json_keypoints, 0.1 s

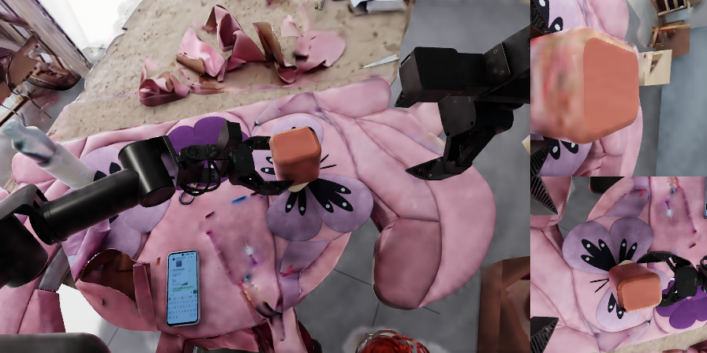R 442 -360 379, 20 34 -92, 97 8 24, 103. L 524 -174 154, 24 -87 -44, -97 -26 0, 103. Camera 152 -204 823, 45 13 -88, 6 -99 -11
{"right": {"points": [417.3, -401.3, 489.1, 382.2, -365.2, 364.0, 501.1, -355.2, 394.1]}, "left": {"points": [495.7, -70.1, 207.0, 464.6, -190.0, 153.8, 583.2, -158.0, 154.2]}}

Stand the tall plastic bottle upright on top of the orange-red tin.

{"right": {"points": [417.2, -401.5, 489.0, 382.3, -365.3, 363.9, 501.1, -355.5, 394.0]}, "left": {"points": [497.3, -70.6, 211.4, 466.8, -190.8, 158.3, 585.5, -158.6, 159.6]}}
